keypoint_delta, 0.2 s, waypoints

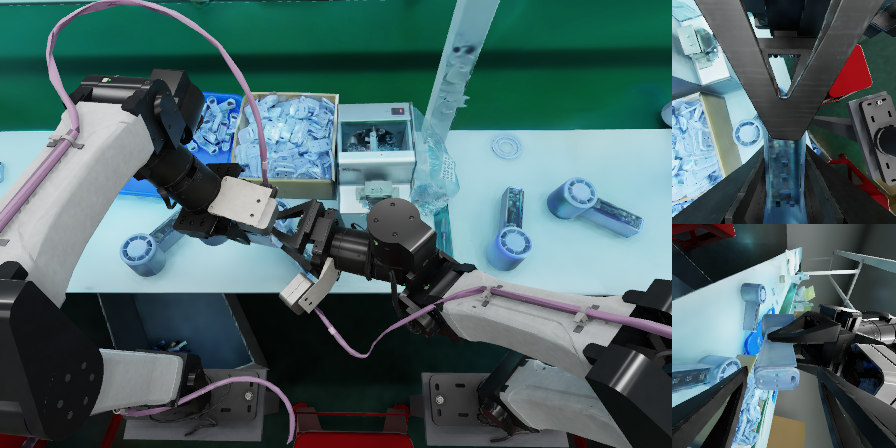R -89 529 212, -93 19 31, -18 -98 6, 69. L -138 545 228, 41 90 -15, -30 -2 -95, 29. Camera 704, -2 92 39, 100 2 0

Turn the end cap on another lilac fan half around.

R503502500503509497499501501 L477503508506503531488502475
